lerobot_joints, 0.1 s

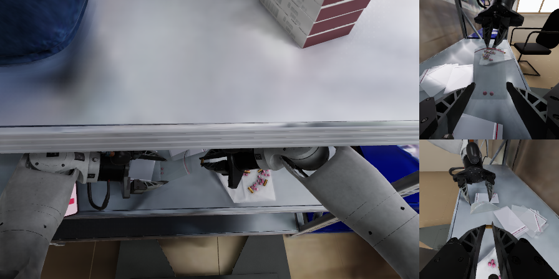R joints -81 -60 55 -85 -1 8 51, 363 -1 78, 15 77 -62, 99 -16 3, 18. L joints 81 -76 -93 -55 14 -23 -83, 356 106 42, 10 -89 -45, -99 -11 1, 67. Camera 116 7 668, 47 -4 -88, -3 -100 3
{"right_j1.pos": -80.6, "right_j2.pos": -59.7, "right_j3.pos": 54.7, "right_j4.pos": -84.9, "right_j5.pos": -1.2, "right_j6.pos": 8.2, "right_j7.pos": 51.3, "right_grip.pos": 22, "left_j1.pos": 81.5, "left_j2.pos": -75.6, "left_j3.pos": -93.0, "left_j4.pos": -55.4, "left_j5.pos": 13.9, "left_j6.pos": -23.2, "left_j7.pos": -83.2, "left_grip.pos": 81}

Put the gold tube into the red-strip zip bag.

{"right_j1.pos": -76.0, "right_j2.pos": -59.7, "right_j3.pos": 53.4, "right_j4.pos": -83.2, "right_j5.pos": -0.7, "right_j6.pos": 3.2, "right_j7.pos": 57.2, "right_grip.pos": 17, "left_j1.pos": 81.5, "left_j2.pos": -75.6, "left_j3.pos": -93.0, "left_j4.pos": -55.4, "left_j5.pos": 13.9, "left_j6.pos": -23.2, "left_j7.pos": -83.2, "left_grip.pos": 65}
